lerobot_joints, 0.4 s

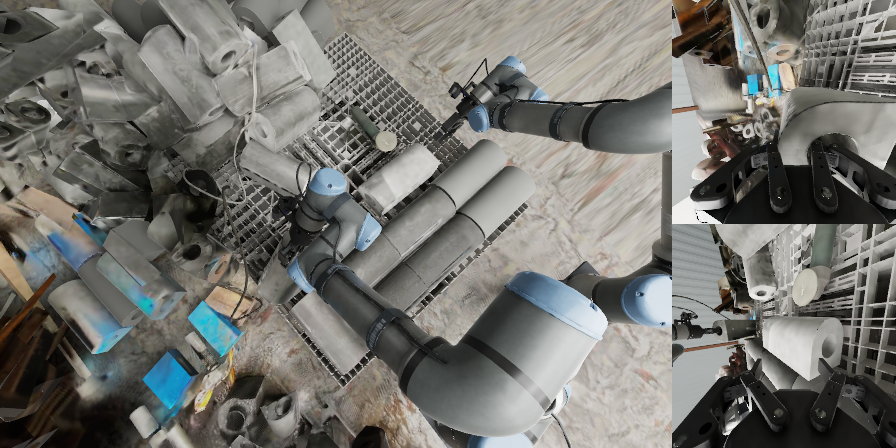R joints -99 -145 -85 -56 146 -20, 659 -272 186, -2 84 -55, 1 -55 -84, 87. L joints -82 -126 -95 -53 127 -4, 617 366 289, -14 59 -80, 13 -78 -61, 39. Camera 458 331 1204, 17 -14 -97, -61 -79 1
{"right_j1.pos": -99.4, "right_j2.pos": -145.2, "right_j3.pos": -84.7, "right_j4.pos": -56.2, "right_j5.pos": 145.8, "right_j6.pos": -20.0, "right_grip.pos": 100, "left_j1.pos": -81.7, "left_j2.pos": -125.6, "left_j3.pos": -95.4, "left_j4.pos": -52.9, "left_j5.pos": 127.3, "left_j6.pos": -4.2, "left_grip.pos": 44}

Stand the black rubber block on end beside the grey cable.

{"right_j1.pos": -99.4, "right_j2.pos": -145.2, "right_j3.pos": -84.7, "right_j4.pos": -56.2, "right_j5.pos": 145.8, "right_j6.pos": -20.0, "right_grip.pos": 100, "left_j1.pos": -83.1, "left_j2.pos": -124.9, "left_j3.pos": -93.8, "left_j4.pos": -55.5, "left_j5.pos": 126.5, "left_j6.pos": -4.4, "left_grip.pos": 8}
